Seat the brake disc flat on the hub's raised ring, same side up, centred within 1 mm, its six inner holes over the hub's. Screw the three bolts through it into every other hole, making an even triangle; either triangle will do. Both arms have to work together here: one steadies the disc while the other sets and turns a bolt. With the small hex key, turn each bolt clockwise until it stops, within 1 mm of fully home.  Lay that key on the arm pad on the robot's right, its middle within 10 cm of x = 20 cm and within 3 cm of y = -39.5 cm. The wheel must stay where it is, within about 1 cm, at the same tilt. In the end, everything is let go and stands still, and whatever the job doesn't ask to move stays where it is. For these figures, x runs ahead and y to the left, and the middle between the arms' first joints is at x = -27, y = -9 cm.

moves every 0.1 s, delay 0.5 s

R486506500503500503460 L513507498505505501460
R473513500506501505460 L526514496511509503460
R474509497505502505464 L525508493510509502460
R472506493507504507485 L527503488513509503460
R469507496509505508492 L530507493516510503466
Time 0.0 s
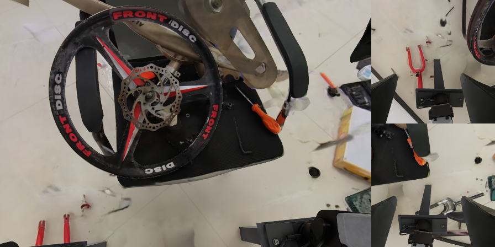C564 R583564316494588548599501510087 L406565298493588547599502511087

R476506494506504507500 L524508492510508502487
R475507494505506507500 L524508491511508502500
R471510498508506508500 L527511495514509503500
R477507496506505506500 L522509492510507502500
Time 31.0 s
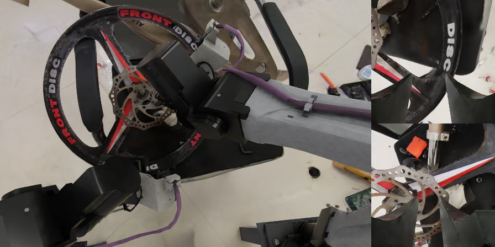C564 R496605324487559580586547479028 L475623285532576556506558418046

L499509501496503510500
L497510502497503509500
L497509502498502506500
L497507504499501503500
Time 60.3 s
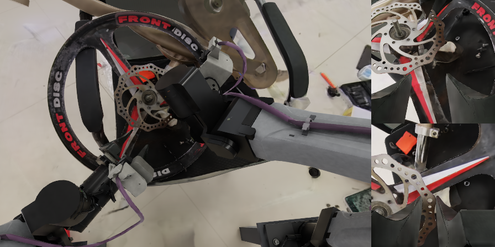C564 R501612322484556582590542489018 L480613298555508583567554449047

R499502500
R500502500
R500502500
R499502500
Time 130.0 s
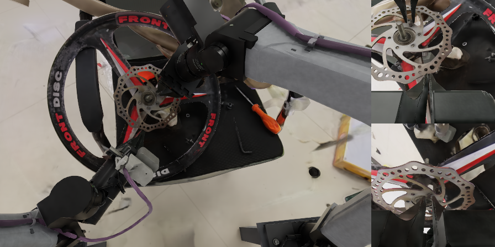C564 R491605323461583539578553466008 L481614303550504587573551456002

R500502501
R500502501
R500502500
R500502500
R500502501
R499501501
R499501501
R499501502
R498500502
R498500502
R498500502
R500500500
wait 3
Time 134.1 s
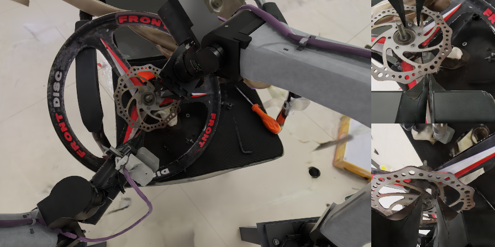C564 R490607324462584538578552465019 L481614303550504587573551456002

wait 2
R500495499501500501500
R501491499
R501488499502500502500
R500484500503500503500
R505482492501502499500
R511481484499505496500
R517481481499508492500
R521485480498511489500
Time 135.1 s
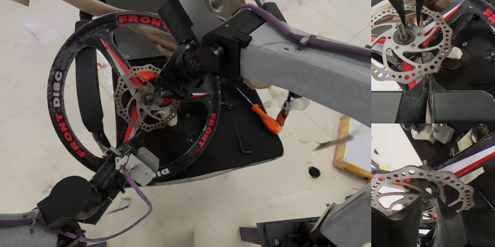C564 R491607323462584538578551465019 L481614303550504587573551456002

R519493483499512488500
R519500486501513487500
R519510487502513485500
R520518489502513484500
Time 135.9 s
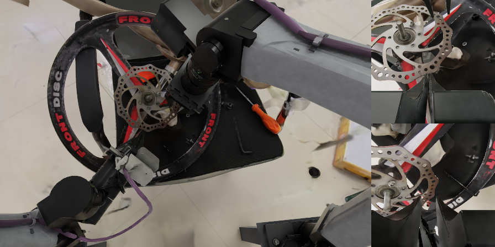C564 R501608312488594531583526450019 L481614303550504587573551456002

R519547492501507484500
R519546491501507484500
R516542493502506486500
R515536495503505488500
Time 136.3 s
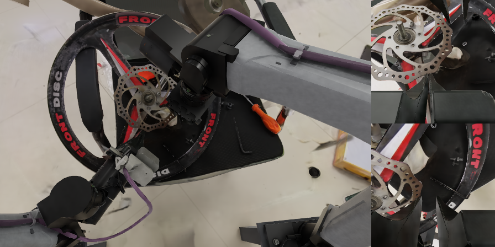C564 R504615309503594533580517443019 L481614303550504587573551456002

R514530496503504490500
R514526495502503491500
R513521495501502493500
R511519496501502494500
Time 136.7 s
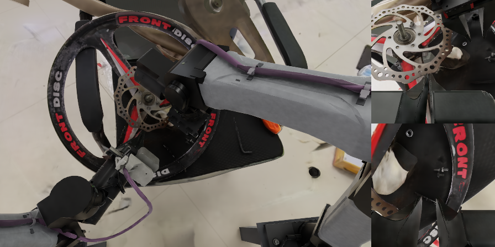C564 R507627307518593532579506439019 L481614303550504587573551456002

R510518498501502494500
R511520498501502494500
R510520498501501495500
R510519499500501495500
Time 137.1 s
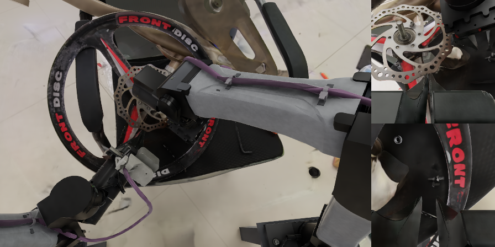C564 R508632307523592533577503437019 L481614303550504587573551456002

R512518498500501494500
R512516497500501494500
R511513497500501495500
R511511497501501496500
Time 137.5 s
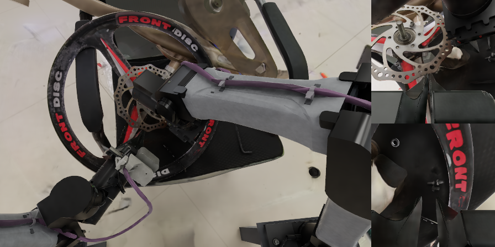C564 R508635308524591533577503436019 L481614303550504587573551456002

R510511497501501496500
R511511496500501495500
R512511496500501495500
R510509497500501496500
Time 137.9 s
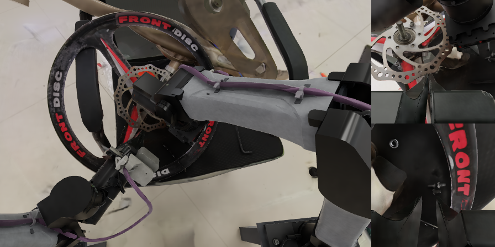C564 R508636308525591533577502436019 L481614303550504587573551456002

R506506498
R503503499
R503503498
R503503498
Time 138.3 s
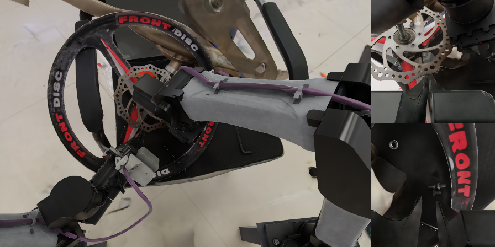C564 R509638308527591533576501436019 L481614303550504587573551456002

R502503498
R502503498
R503505496
R503507494498499498500
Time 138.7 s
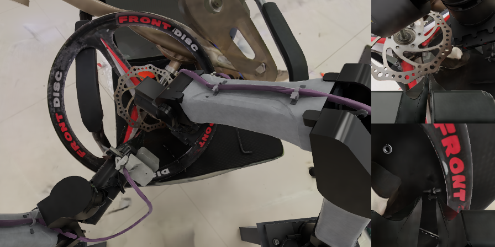C564 R510638308528590534576501435019 L481614303550504587573551456002

R503509492
R501508494
R501507496
R501509496
R501511496
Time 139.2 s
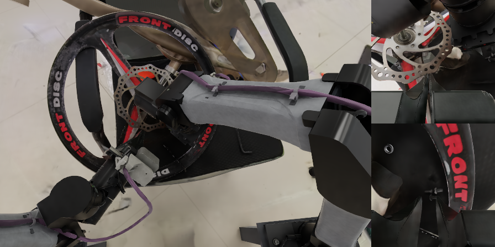C564 R509639307528590534577501436019 L481614303550504587573551456002

R501510497
R502506499
R502502501
R502502501
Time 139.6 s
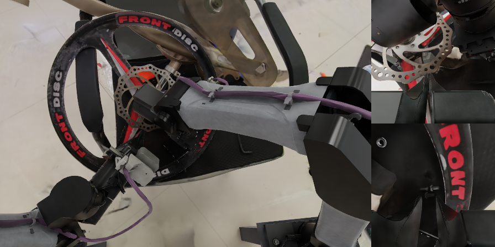C564 R509641306528590534577501436019 L481614303550504587573551456002

R502502501
R502502501
R502502501
R502502501
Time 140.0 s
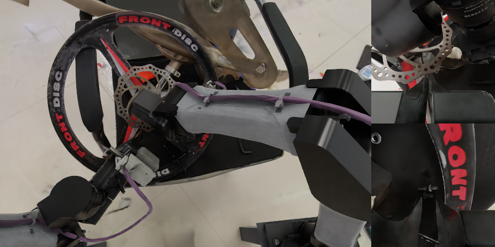C564 R509643305528590534577500436018 L481614303550504587573551456002

R502502501
R504501502
R506501503499502500500
R506501503
R506501503
R506501503
R506501503
R506501503
R505501503
R506500503
R506500503
R507500504 L500499499
R509501506500503499500 L500500499
R509501506500503499500
R508500505
R509500505500503499500
R509500505
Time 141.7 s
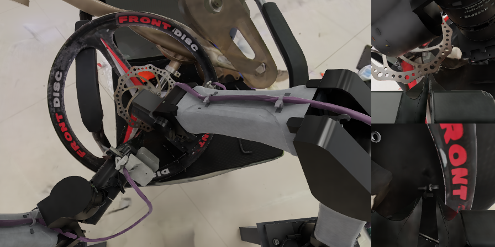C564 R508643305527590534577500436018 L481614303550504587573551456002

R509500505
R509500505
R509500505
R508500505
R509500506500503499500
R510499508500503499500
R509499508500503499500
R508500507500503499500
R508500507500503499500
R508500507500503499500
R508500507500503499500
R508500507500503499500
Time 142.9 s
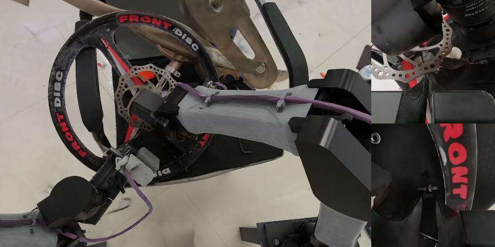C564 R509643305527590534577500436018 L482614302550504587573551456002

R508500507
R507500506
R507500506
R508500507500503499500
R509500508500503499500
R509500507500503499500
R509500507500503499500
R509500507500503499500
R509500507500503499500
R509500507500503499500
R508500507500503499500
R509500507500503499500
R509500507500503499500
R509500508500503499500
R510501508499504499500
R510501508500504499500
R510501508500504499500
R510501508499503499500
R510500508499503499500
R510501508500503499500
R510501508500504499500
R510500508500504499500
R510500508500504499500
R510500509500504499500
R509500510500504499500
R509500510500504499500
R509500510500504499500
R509500510500504499500
R509500510500504499500
R509500510500504499500
R509500510500504499500
R509500510500504499500
R509500510500504499500
R510500511500504499500 L500499501
R511499512500504500500
R511499512500505499500
R511499511500505499500
R511499512500505500500
R511499512500504499500
R511499511500504499500
R511499511500505500500
R511499511500505500500
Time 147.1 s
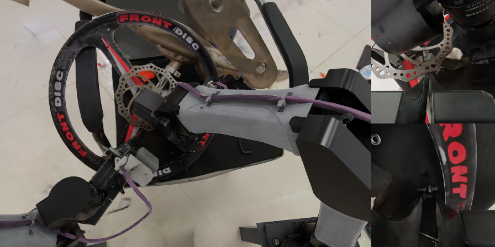C564 R509643305528590534577500436018 L481613302550503587574551456002

R511499511500505499500
R511499511500505499500
R511499512500504500500
R511499511500504499500
R511499511500505499500
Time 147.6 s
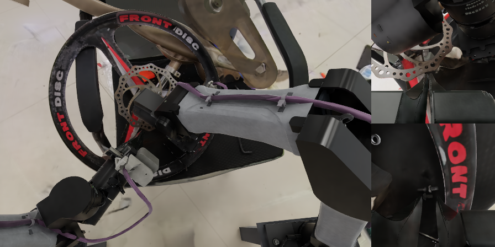C564 R509643305528590534577500436018 L481614302550504587573552456002

R511499512500505500500
R511499512500505500500
R511499511500504499500
R511499511500505499500
R511499511500505500500
R511499512500505500500
R511499511500504499500
R511499511500504499500
R509498509500503501500
R507497508500502503500
R505496505500501505500
R500500500500500500500
R500500500500500500500
R497499499
R496499498
R495498497
R495498497
R494497496
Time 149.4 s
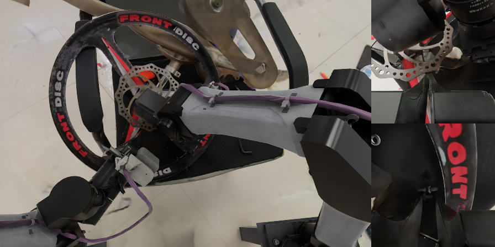C564 R509643305526590534577502436018 L481613302550504587573551456002

R493497496
R492497495
R492497495
R491497494
R490497494500497500500
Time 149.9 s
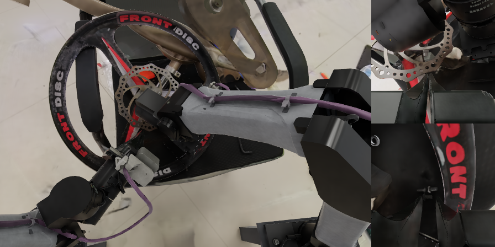C564 R509643305526590534576503435018 L481613302550504587573551456002

R489497493500496500500
R489496492500496500500
R488494493500496500500
R488493494500496500500
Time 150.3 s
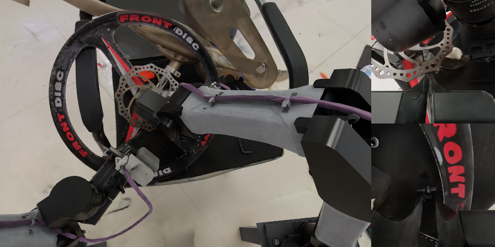C564 R510643305527590534575503433017 L481613302550504587573551456002

R487490494501495501500
R485488495501494502500
R485488495501494502500
R484485495502494503500
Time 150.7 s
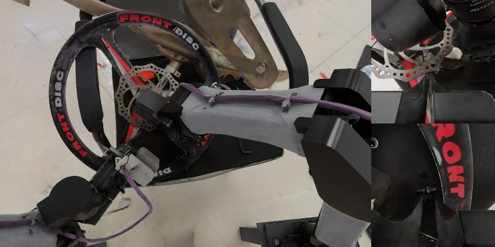C564 R510643305527590534574503432017 L481613302550504587573551456002

R484482496502494504500
R483481496503494504500
R483478497503494505500
R482475497504494505500
R482474497504494506500
R481475497504494506500
R500500500500500500500
R500500500500500500500
R498499498
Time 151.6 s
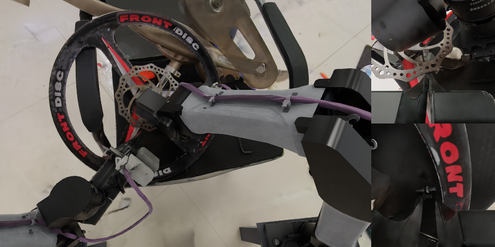C564 R510642305528590533573503432017 L481613302550504587573551456002

R495499492501495498500
R488498479502487492500
R488497479503486491500
R487497479503486491500
